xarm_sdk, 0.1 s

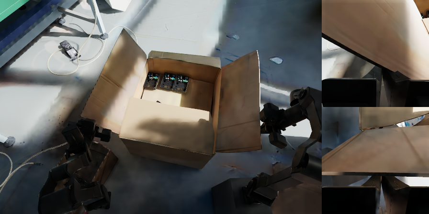R 232 -354 311, -5 45 -89, 96 -23 -17, 0. L 332 370 248, 88 -2 -47, -16 -95 -26, 0. Camera -48 50 1061, 48 0 -88, -3 -100 -2
right.set_servo_cartesian([231.7, -354.3, 310.6, -169.0, -25.0, 71.6])
right.set_gripper_position(0)
left.set_servo_cartesian([332.3, 370.1, 247.9, -151.1, -57.5, -34.3])
left.set_gripper_position(0)

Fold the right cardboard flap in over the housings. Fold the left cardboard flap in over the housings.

right.set_servo_cartesian([244.7, -300.7, 342.5, -172.5, -22.6, 73.4])
left.set_servo_cartesian([324.1, 335.9, 281.9, -155.8, -61.8, -32.8])
